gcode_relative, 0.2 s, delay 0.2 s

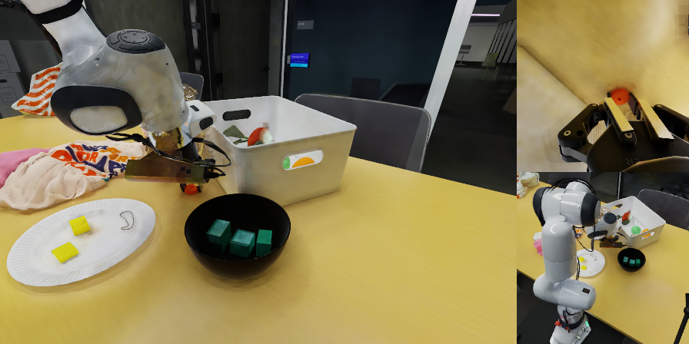R 553 57 16, 37 18 -91, -43 90 0, 36. Camera 170 -333 332, 78 42 -47, 48 -88 1

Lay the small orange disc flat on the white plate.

G91 G1 X-1.4 Y0.3 Z6.1 A0.0 B0.0 C0.0 S0.0
